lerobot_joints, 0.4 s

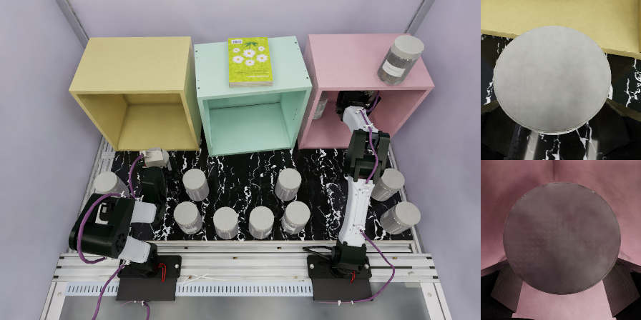R joints -7 142 115 -6 39 18, 621 -482 84, 57 -70 -43, -76 -65 4, 81. L joints -9 85 12 53 -18 -5, 345 306 58, 94 17 -31, 18 -98 -2, 80. Camera -144 4 974, 49 1 -87, 0 -100 -1
{"right_j1.pos": -7.4, "right_j2.pos": 142.3, "right_j3.pos": 115.4, "right_j4.pos": -6.5, "right_j5.pos": 38.5, "right_j6.pos": 18.2, "right_grip.pos": 93, "left_j1.pos": -9.4, "left_j2.pos": 85.3, "left_j3.pos": 12.5, "left_j4.pos": 53.3, "left_j5.pos": -18.4, "left_j6.pos": -5.3, "left_grip.pos": 93}

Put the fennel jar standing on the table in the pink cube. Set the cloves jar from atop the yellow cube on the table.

{"right_j1.pos": -8.0, "right_j2.pos": 144.2, "right_j3.pos": 117.9, "right_j4.pos": -6.4, "right_j5.pos": 37.4, "right_j6.pos": 18.1, "right_grip.pos": 57, "left_j1.pos": -9.4, "left_j2.pos": 86.6, "left_j3.pos": 12.4, "left_j4.pos": 55.7, "left_j5.pos": -18.4, "left_j6.pos": -5.1, "left_grip.pos": 57}
